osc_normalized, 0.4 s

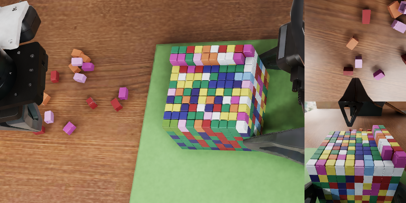R 326 10 28, -2 99 -14, 100 2 0, 81. L 301 255 30, -5 0 -100, 23 -97 -1, 0. Camera 25 -203 698, 37 41 -83, 18 -91 -37

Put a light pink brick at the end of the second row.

[0.000, 0.000, 0.000, 0.000, 0.000, 0.000, -0.65, -0.003, 0.000, -0.006, -0.001, 0.009, -0.001, 1.00]
